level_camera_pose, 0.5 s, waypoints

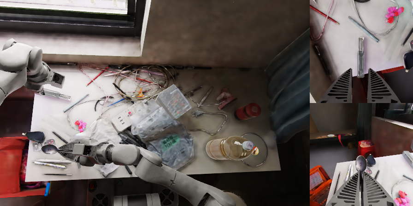R -243 931 25, -84 54 6, 11 5 99, 6. L -339 923 287, -17 98 3, -21 -1 -98, 45. Camera 1020, 14 96 25, 99 -15 0
R439733256416554506511505599006 L415731322483598503479499402045

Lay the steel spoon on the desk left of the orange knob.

R479718263406528521526519595000 L415731322483598503479499402046
